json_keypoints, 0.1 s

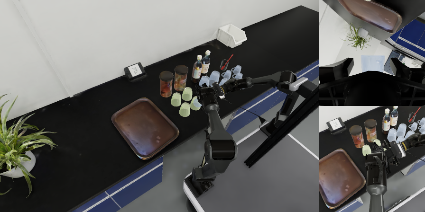R 319 71 208, 16 96 -23, -89 4 -45, 84. L 297 76 248, 39 -41 -82, 90 -3 44, 41. Camera -121 618 1002, 53 -33 -78, -53 -85 0
{"right": {"points": [299.4, -44.5, 236.4, 365.0, 68.6, 232.0, 272.1, 72.6, 184.7]}, "left": {"points": [250.3, 125.2, 346.7, 324.6, 75.1, 261.4, 270.3, 76.8, 234.6]}}

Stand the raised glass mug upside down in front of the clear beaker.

{"right": {"points": [302.1, -42.3, 234.3, 368.3, 70.6, 228.7, 274.5, 74.2, 181.2]}, "left": {"points": [259.7, 121.3, 335.3, 316.5, 73.8, 240.3, 298.6, 74.6, 231.4]}}
